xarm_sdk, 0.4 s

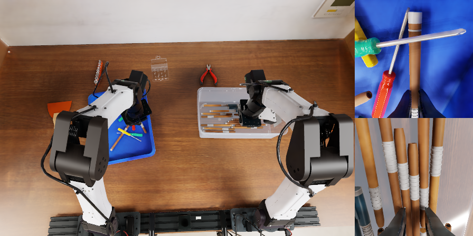R 346 -242 28, -1 0 -100, -100 4 1, 18. L 369 167 15, 1 2 -100, 45 -89 -1, 7. Camera 67 30 794, 37 -2 -93, -3 -100 1
right.set_servo_cartesian([346.3, -242.1, 28.4, 179.2, -0.1, -92.5])
right.set_gripper_position(166)
left.set_servo_cartesian([368.9, 166.6, 15.3, -179.3, -0.8, 26.9])
left.set_gripper_position(66)

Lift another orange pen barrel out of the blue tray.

right.set_servo_cartesian([347.4, -242.1, 32.5, 179.9, -0.1, -92.5])
right.set_gripper_position(162)
left.set_gripper_position(0)
